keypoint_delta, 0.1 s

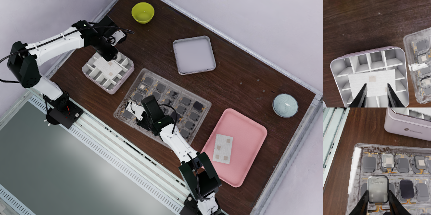R -94 1111 293, -49 80 36, 47 -11 88, 33. L -220 1050 553, 21 97 13, 68 -5 -73, 32. Camera 1175, 0 96 28, 100 0 0

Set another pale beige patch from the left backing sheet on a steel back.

R497509500507505495500513476 L495524500468508489473504482
